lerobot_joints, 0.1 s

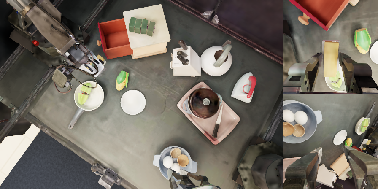R joints 40 -17 38 -31 45 -48, -161 -151 186, 0 57 -82, -27 79 55, 41. L joints -10 -19 53 9 58 83, -7 264 86, 9 -2 -100, -12 -99 1, 35. Camera -101 1 726, 14 9 -99, 53 -84 0
{"right_j1.pos": 40.3, "right_j2.pos": -16.8, "right_j3.pos": 37.7, "right_j4.pos": -31.1, "right_j5.pos": 44.7, "right_j6.pos": -47.6, "right_grip.pos": 65, "left_j1.pos": -9.9, "left_j2.pos": -19.4, "left_j3.pos": 53.0, "left_j4.pos": 8.6, "left_j5.pos": 58.1, "left_j6.pos": 83.1, "left_grip.pos": 56}

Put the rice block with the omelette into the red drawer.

{"right_j1.pos": 40.3, "right_j2.pos": -16.8, "right_j3.pos": 37.7, "right_j4.pos": -31.1, "right_j5.pos": 44.7, "right_j6.pos": -47.6, "right_grip.pos": 66, "left_j1.pos": -9.9, "left_j2.pos": -21.7, "left_j3.pos": 50.6, "left_j4.pos": 8.2, "left_j5.pos": 61.6, "left_j6.pos": 84.3, "left_grip.pos": 38}
